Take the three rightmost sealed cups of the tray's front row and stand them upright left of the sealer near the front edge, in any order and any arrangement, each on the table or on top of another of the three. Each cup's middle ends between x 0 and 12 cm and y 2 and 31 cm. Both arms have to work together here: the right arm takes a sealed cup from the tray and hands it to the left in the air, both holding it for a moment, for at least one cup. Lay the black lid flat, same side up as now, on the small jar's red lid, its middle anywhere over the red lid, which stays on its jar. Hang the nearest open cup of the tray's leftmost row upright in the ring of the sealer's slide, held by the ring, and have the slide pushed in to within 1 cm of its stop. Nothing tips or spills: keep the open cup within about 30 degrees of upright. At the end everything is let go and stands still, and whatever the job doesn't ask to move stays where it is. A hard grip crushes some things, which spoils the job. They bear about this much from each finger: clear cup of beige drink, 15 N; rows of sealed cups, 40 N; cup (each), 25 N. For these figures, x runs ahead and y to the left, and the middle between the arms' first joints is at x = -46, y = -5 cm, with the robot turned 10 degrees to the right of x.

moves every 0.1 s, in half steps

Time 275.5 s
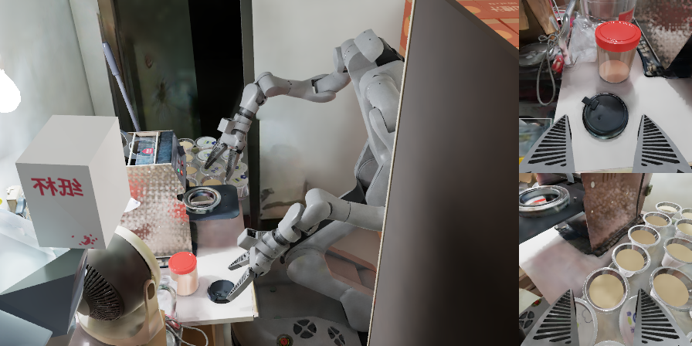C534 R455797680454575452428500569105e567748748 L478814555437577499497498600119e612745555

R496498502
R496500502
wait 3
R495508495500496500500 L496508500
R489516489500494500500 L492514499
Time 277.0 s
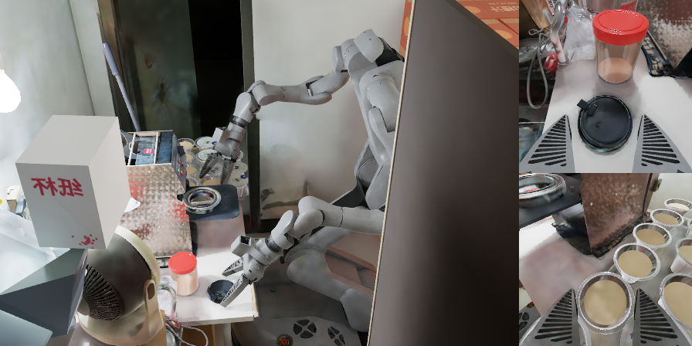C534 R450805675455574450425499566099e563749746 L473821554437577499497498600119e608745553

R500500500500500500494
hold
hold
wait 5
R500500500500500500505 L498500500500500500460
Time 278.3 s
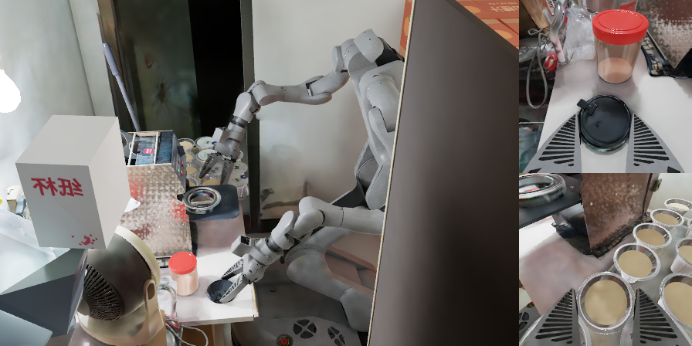C534 R450805675455574450425499566100e563749746 L473821555436577500497498600087e608744553

L500500498500500500491
R500500500500500500494
R500500500500500500494
hold
hold
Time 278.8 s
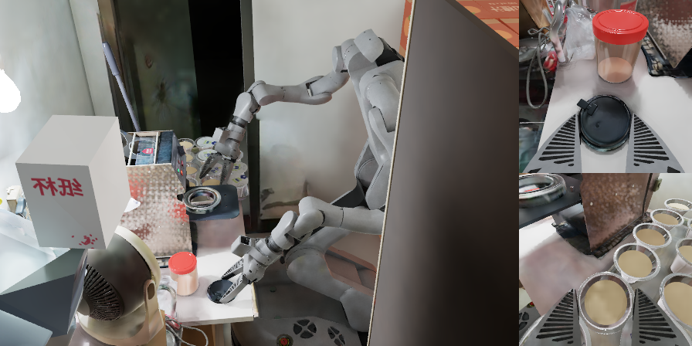C534 R450805675455574450425499566096e563749746 L473821554436577500497498600087e608744553

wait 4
R500490500 L500488500
R500478500 L500476500
R498456502 L502448504
R498442500 L499424506
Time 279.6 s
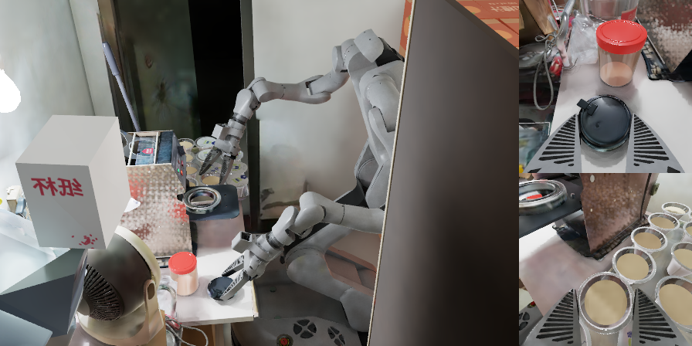C534 R450801675455575451425499567096e562748746 L474817553437577499497498600087e608744553

R500420496 L497410508
R500404496 L497404508
R500396496 L497416508e484468462
R500398498 L496432500
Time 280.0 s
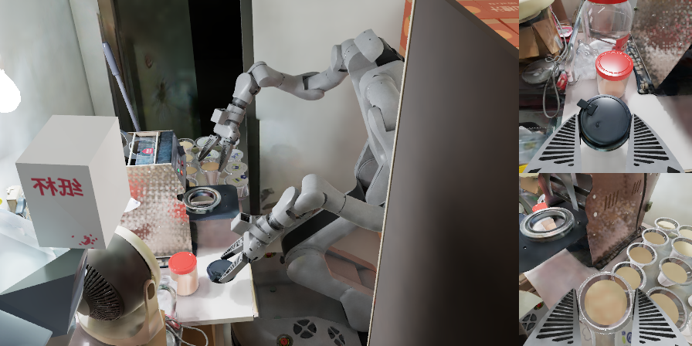C534 R450785675455575451425499567096e555745747 L474799555436577501497497600087e605742550

R498424496e449436552 L499450492
R488444513e462440548 L498458496
R488470515 L500468498
R495488505 L500472496
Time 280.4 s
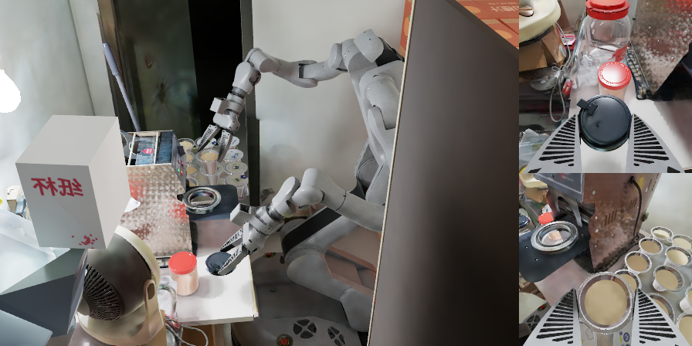C534 R450774675455575451425499567096e548736755 L474790555436577500497498600087e604735543

L500486498
Re495488511 L500496500
Re497488510
R496500503
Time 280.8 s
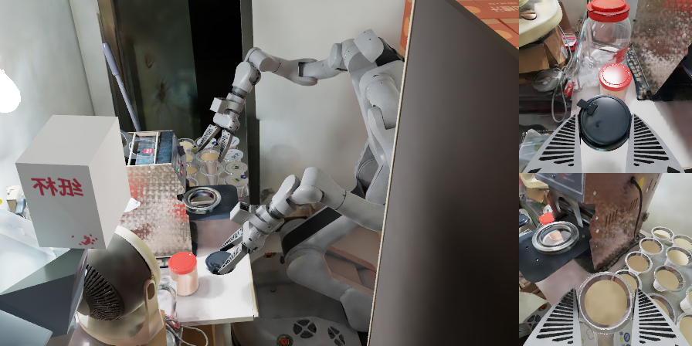C534 R450774675455575451425499566096e548734756 L474789554436577499497498600087e603734542

L500498504
L500498504
hold
hold
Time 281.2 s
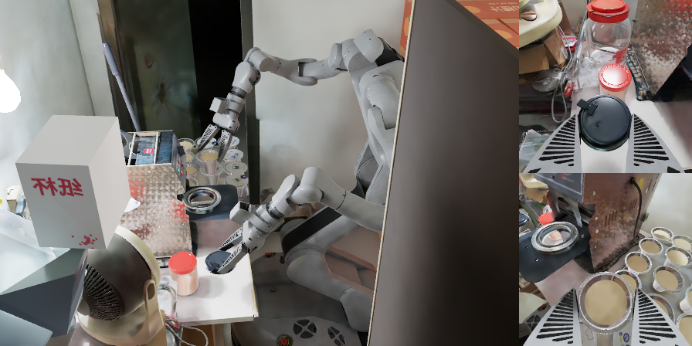C534 R450774675455574451425499566096e547734756 L474789554436577499497498600087e603734542

hold
hold
R501494492 L490500503
R502488486 L477500505
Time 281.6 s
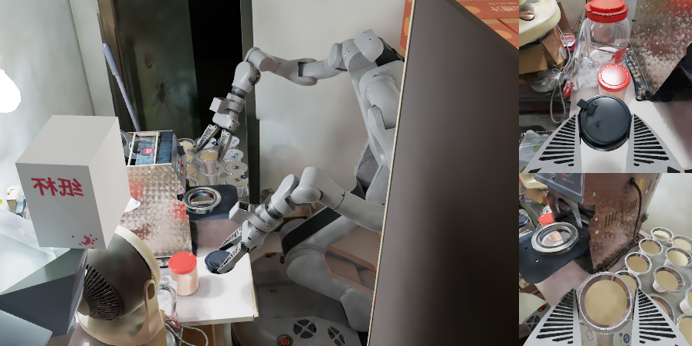C534 R450773674455574451425499566096e546734756 L472789555436577500497498600087e601734542

R505476472 L451498506
R507468463e463464510 L429496507e432472476
R498460468e456456511 L410490507e421462472
R487454470 L402486494
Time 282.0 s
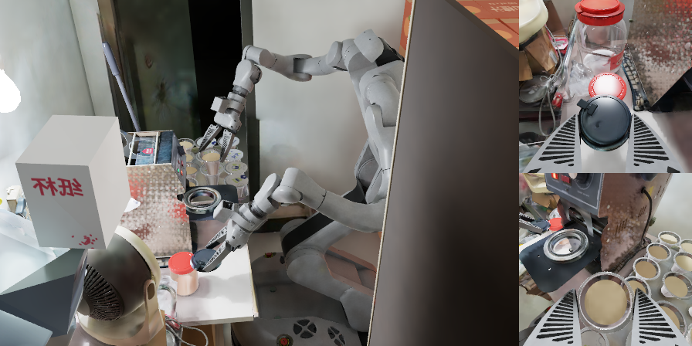C534 R452768666456575450425500566096e540729756 L460791559438578501498498600087e589731539

R491452457 L405482499
R497456445e446470481 L409480499
R494454435e441470473 L429488501e445464487
R486450430 L450492500e464458482
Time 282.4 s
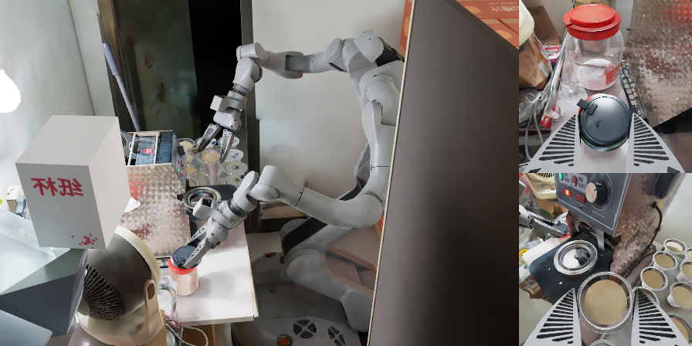C534 R453763657457576451425500566096e532725752 L447791562437578501498497600087e576728539

R488454416 L472498482
R491462406e441468455 L483508488
R490472402e445466455 L493508495
R481472405 L497502496e500474486
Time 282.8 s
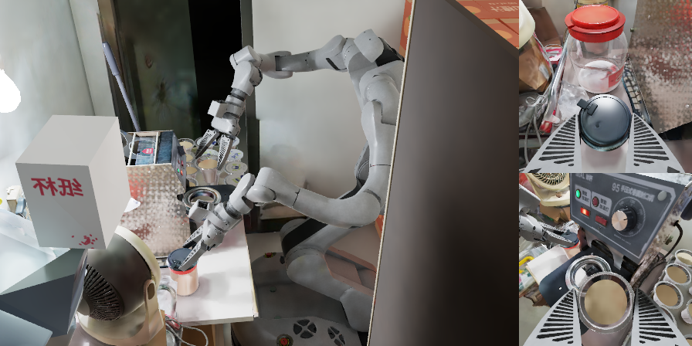C534 R452758637456575451425499566096e521721742 L443792561437577500498498600087e574724537

R488478402 L497498496e500470482
R496486399e457476436 L498494486
R494496413e465474453 L497496490
R486496430 L498498496
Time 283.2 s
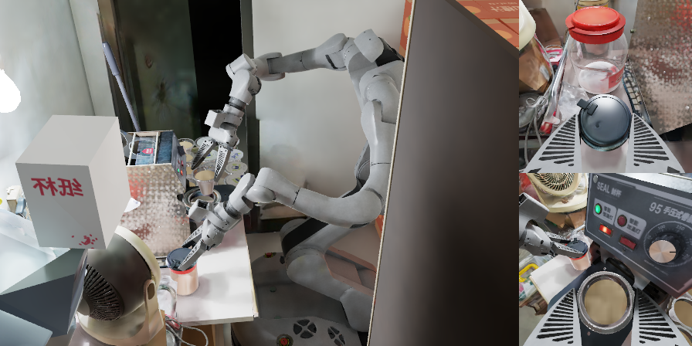C534 R451758620456575451425499566096e514719732 L443792560436577500497498600087e574721535

R481518455
R485540474e497498494 Le499480490
R491548491e501498508 Le499478488
R484534498 L497494494
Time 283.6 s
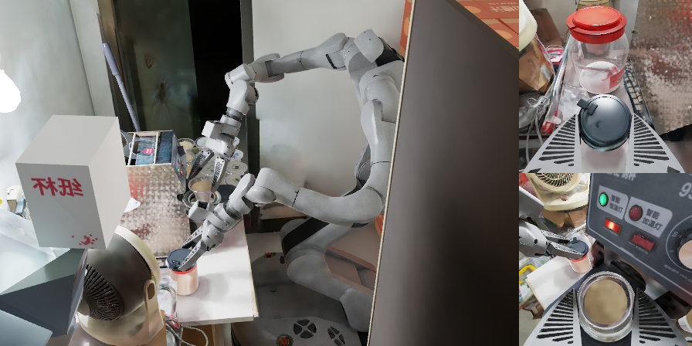C534 R450765615456575450425499566096e513719729 L443792560436577499497498600087e574719534

R488532501
R500540500
R504540500
R502538500
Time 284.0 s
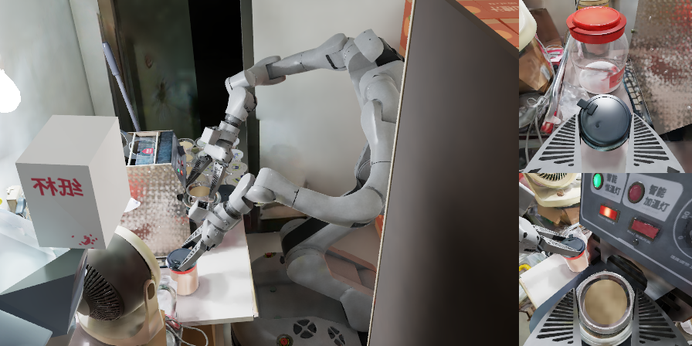C534 R448771615455574450425499566096e515721730 L443792560436577500497498600087e573719534

R504534500
R502528500 Le499486494
R502518500 Le499488494
R502510500 L499496494
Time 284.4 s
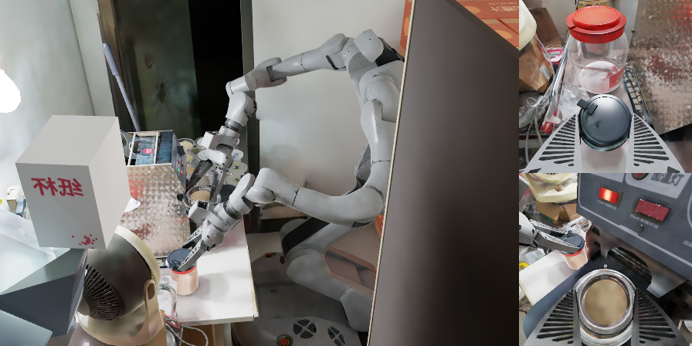C534 R448775615455574451425499566096e516723730 L443792560436577500497498600087e573717534

R502506500
R502506500
hold
hold
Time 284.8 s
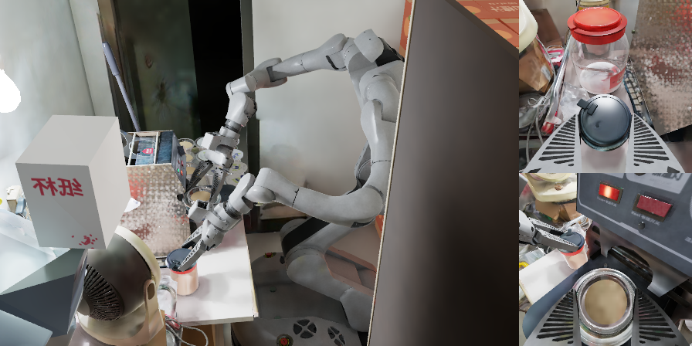C534 R448776615455574451425499566096e517723730 L443792559436577499497498600087e573717533

hold
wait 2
R500500500500498500511 L500500502500500500520
R500498500500498500511 L500500502500500500520
R500500502502500500508 L500500502500500500514
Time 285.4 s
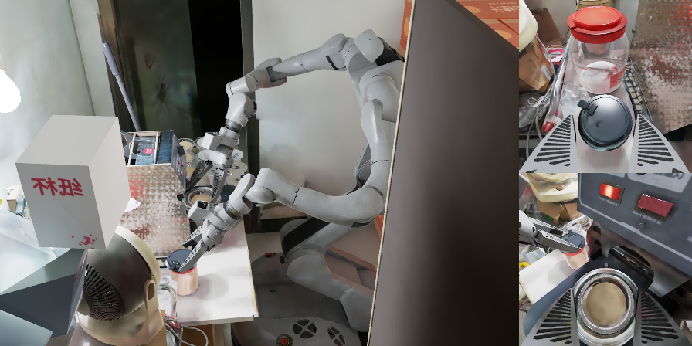C534 R448776615455574450425499566105e517723730 L443792559436577499497498600104e573717533

hold
hold
hold
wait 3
R505490505 L508490499
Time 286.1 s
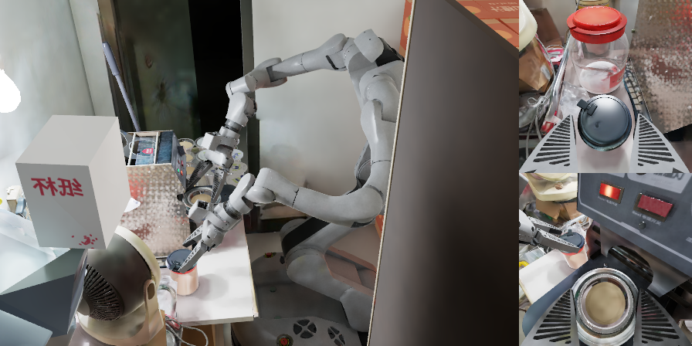C534 R448776616456575451425499566106e516723731 L443791560436577500497498600105e574717533

R511480511 L516480500
R516462532 L539460497
R520450549 L557446499
R517466573 L571456509498502504460
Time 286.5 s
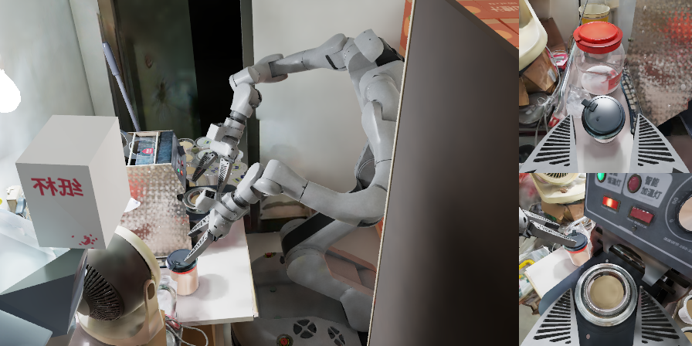C534 R453770620456575450424499565106e517721735 L448782560435576500496497600105e578714531

R516482587500504502500 L580470520499504508460
R520508613 L588500537501506510460e604486490
R520522633498504500500 L587522547501508512460e609502501
R516532653500506500500 L590532553501508512460
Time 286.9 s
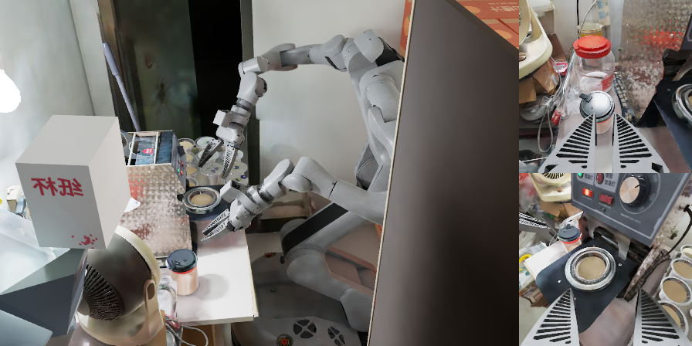C534 R457769643455574450425500566106e530716756 L463775566426567502500498600021e600713530

R521536658502508500500 L594532558505508513471
R519534655502508500500 L597530560504508517488
R520534650502506500500 L601530563504508517500
R518530637502506500500e622460553 L601526565506508517500
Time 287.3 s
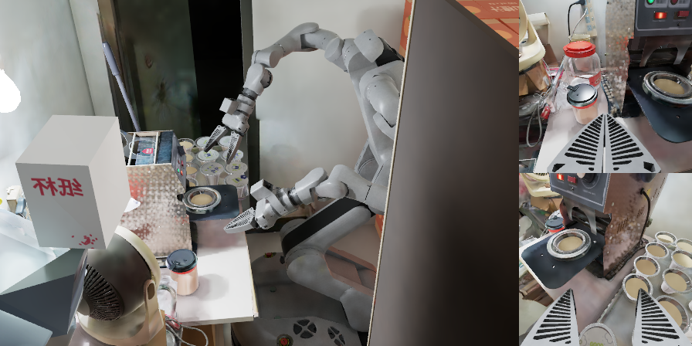C534 R458770667451572450428499569106e550704775 L477777576418557506506498600000e622716535

R533548625504504497500 L597520560506508519500
R547560627501504492500e631586502 L591520567506508521500
R552564653501506492500e650608494 L583520577506510521500
R558572699501510490500e676608491 L558514588505510523500e549514544
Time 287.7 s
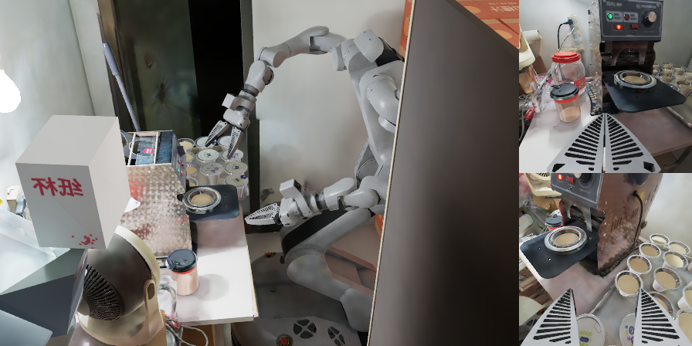C534 R458769676450569449426496567106e560708776 L492779590411542514513496599000e641712543

R559580743501516488500e692586493 L535514593503508525500e525540543
R565588778504520486500e696556496 L501508595503506525500
R572594785504520484500e680528496 L477502592501506522500
R576588755504516486500e644506493 L462498582499506522500
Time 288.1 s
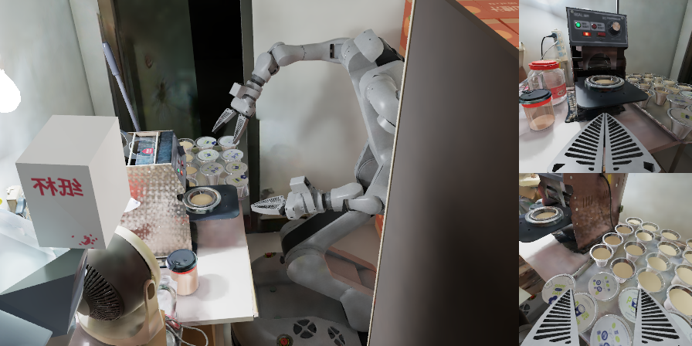C534 R461775712447570452430496571106e586719775 L496782611406528520520496598000e642724551

R566572689499510490500 L457498573500504520500
R538542648498506496500 L464498550500502514500
R528532648500506500500 L472496529499502510500
R519530627 L487498510
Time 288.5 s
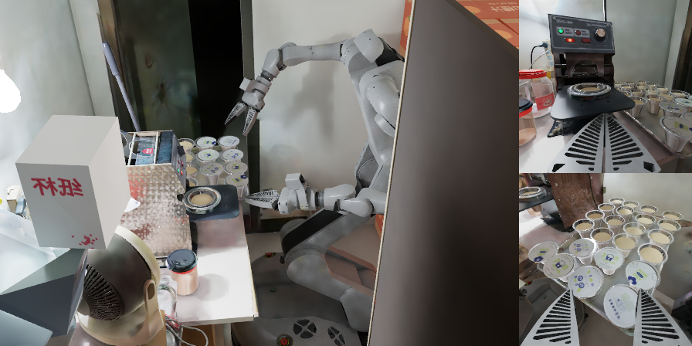C534 R470786746447571454434499575106e599719774 L490782623404519523523498597000e636735557

R511532606500504500500 L494500501e503506510
R491544561 Le507502509
R473552525
R467534504 L504506500
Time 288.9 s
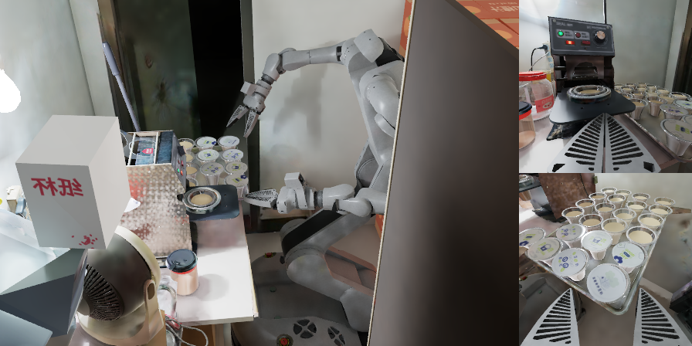C534 R471796759447572454435501576106e596720774 L489781623404517523523498597000e636736559

R468516498 L504506500
R480506496 L502506500
R490498499
R496496502
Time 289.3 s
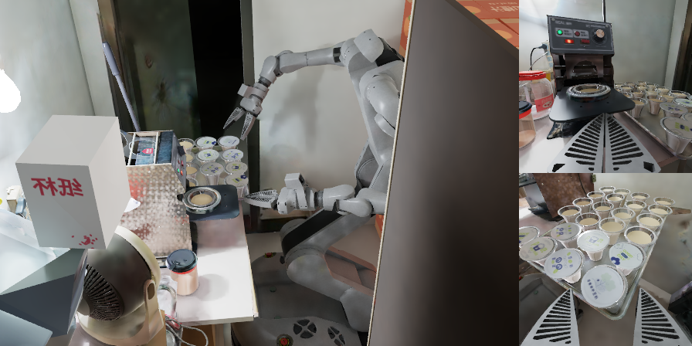C534 R467798759447571455435500576106e593722774 L490782623404518523523498597000e636736559

hold
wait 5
R495508493 L490500499
R490516487 L480500498
R482524480 L468498494
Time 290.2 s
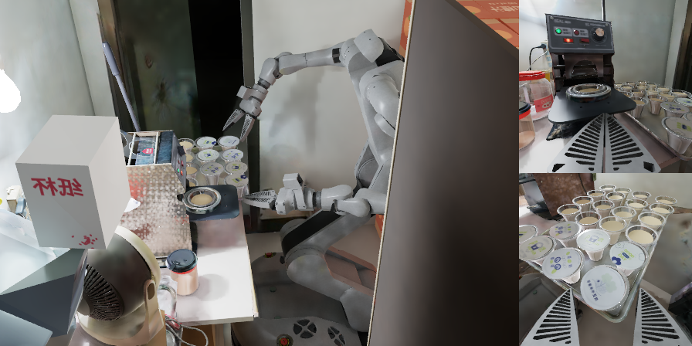C534 R467800758447572455435499576106e593722774 L488783623404518523523499597000e635737559

R475526477 L461496493
R476520481 L453496492
R478514485 L446496493
R485506490 L435496490
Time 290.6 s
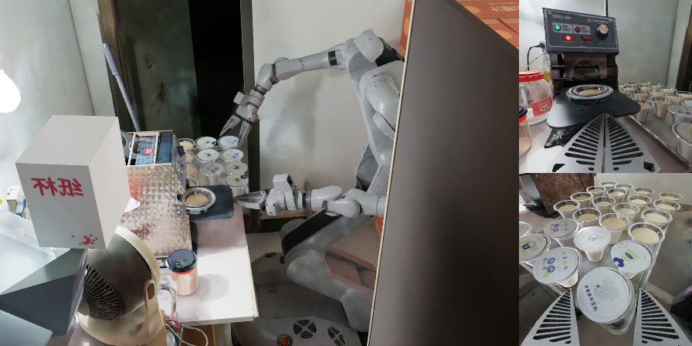C534 R463805754447572455435499576106e589724773 L479783622404518523523499597000e629741559

R493498495 L425496489
R498498498500500502483 L421496488
R500500498500502500483 L421494490
R500500500500500500492 L421494490e445530518
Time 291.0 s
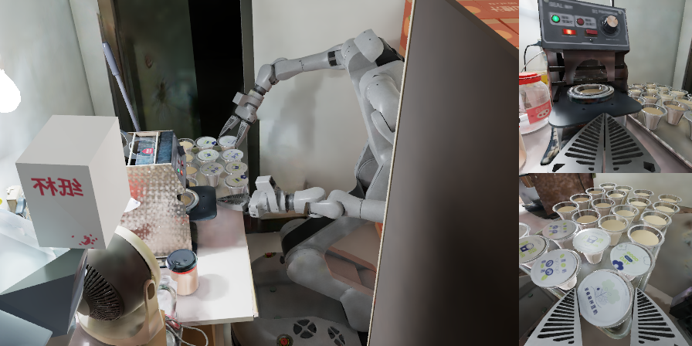C534 R462805753446571455435498576093e589724773 L464783620404519523523499597000e618746560

L419494490e443528517
L425492491
L431492492
L448492496
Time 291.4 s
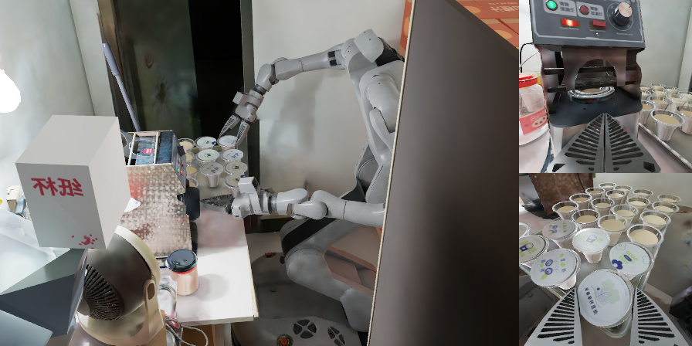C534 R462805754446571455435499576093e589724773 L452783618404519523523499597000e609750563

L460492497
L472494499
L474496501
L484496502
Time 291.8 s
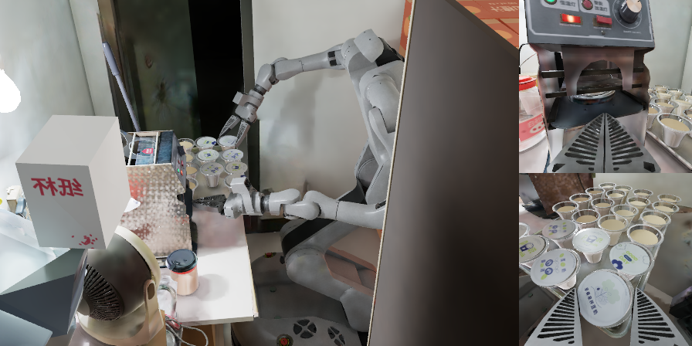C534 R462805754446571455435499576093e589724773 L445783617404518523523499597000e604751563

L494496503
L500498504
L500498504
L500498504
L500498504
hold
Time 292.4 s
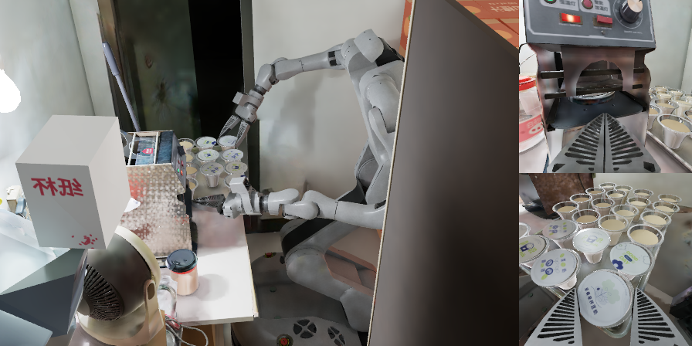C534 R462805754446571455435499576093e589724773 L445782617404518523523499597000e603752563

hold
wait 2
R500488500
R500474500
R500450502
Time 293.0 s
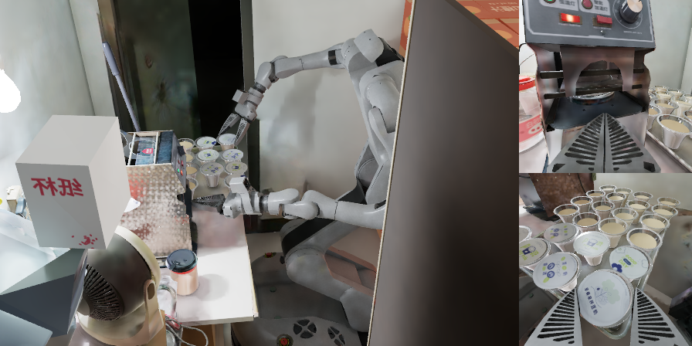C534 R461801753446571455435498576093e589723773 L445782617404518523523499597000e603752563

R502436500
R504416498 L513502495
R507402495 L527504491
R510420469 L549508482
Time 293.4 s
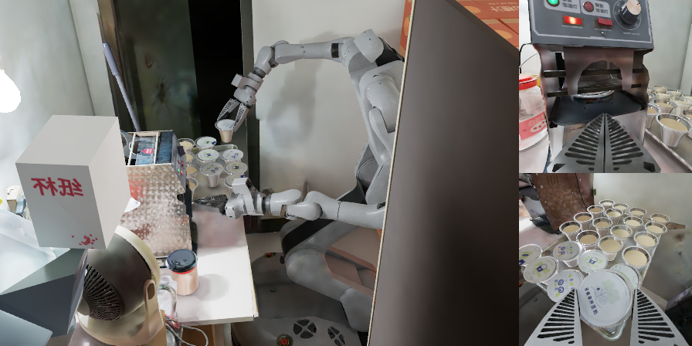C534 R461785754445571455435498576093e590719776 L447782617404518523523499597000e605751563

R515446445498498498500 L563510479
R515476409500496498500 L571514478
R512494383500494500500 L573516479
R517504363500492500500 L573516479
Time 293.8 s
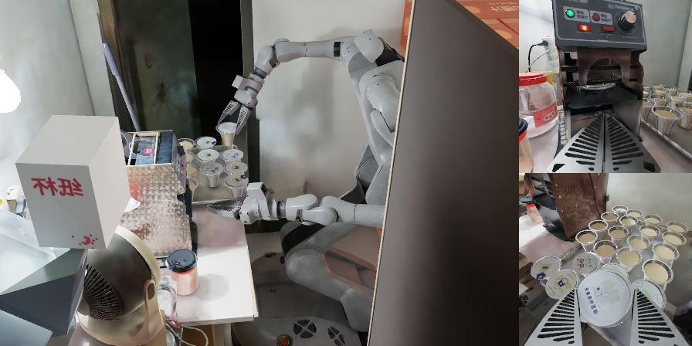C534 R464779732448571453432499573093e591718776 L461784612404517523523499597000e617746560

R513500361500492500500 L573516479
R511498358500492500500 L573516481
R507494358502492502500 L573516483
R505492360502492504500e447522490 L574516491500504498500
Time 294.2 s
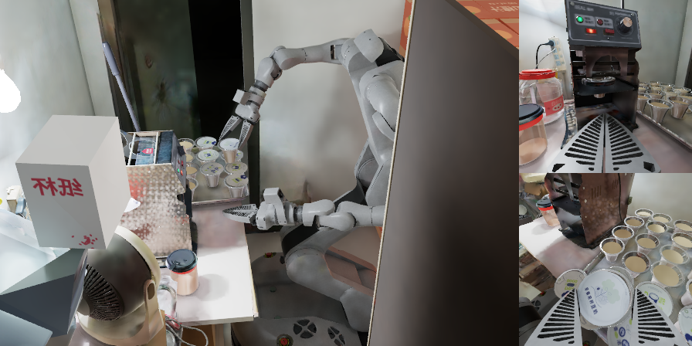C534 R468781707451572450429501570093e587720775 L472786608404517523523498597000e627741558

R503490359502490504500e435524486 L575514497500506500500e554468501
R496484369500492504500 L569514516500510502540e542476503
R491480378501492506500 L564518534500514502540
R486478396501494508500 L546514552500518502540
